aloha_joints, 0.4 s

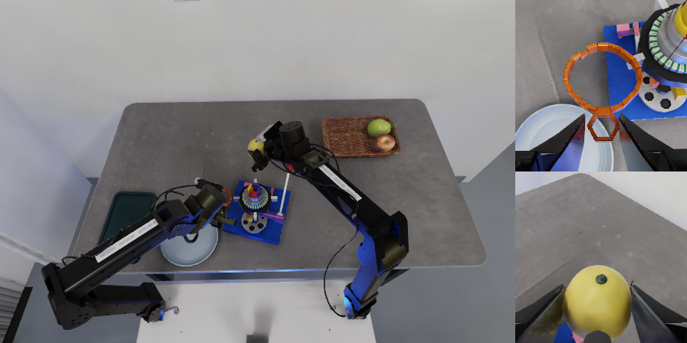R joints 29 96 86 -19 -14 -11, 426 -18 260, 59 63 -51, 73 -68 0, 51. L joints -51 73 70 -58 -23 -25, 242 112 213, 56 -11 -82, -31 -95 -9, 26. Camera -121 -34 986, 53 2 -85, -1 -100 -3
[-0.883, 1.268, 1.214, -1.005, -0.403, -0.439, 0.31, 0.509, 1.684, 1.494, -0.332, -0.253, -0.184, 0.60]

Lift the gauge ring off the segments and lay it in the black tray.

[-0.616, 1.180, 1.067, -0.976, -0.154, -0.094, 0.28, 0.628, 1.736, 1.488, -0.272, -0.222, -0.172, 0.56]
